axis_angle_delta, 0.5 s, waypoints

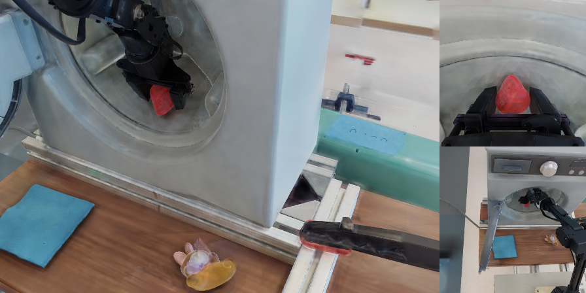R 427 86 130, 42 10 -90, -12 99 6, 40. Camera 54 -212 433, 66 38 -64, 48 -88 -3

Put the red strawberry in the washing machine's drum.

position: 0.0 -0.4 0.0; rotation: 0.79 0.14 -0.60 0.8; gripper: 4.8
